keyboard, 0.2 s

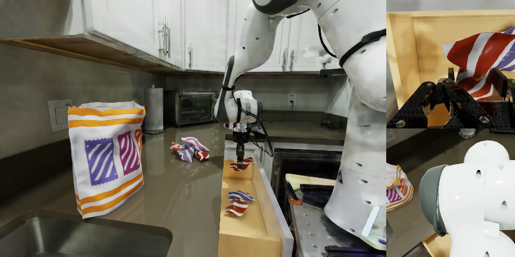R 225 355 840, 2 100 0, -21 0 -98, 55. Camera 308, 0 21 98, 100 -1 0

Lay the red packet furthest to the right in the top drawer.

> a1 f26 x40
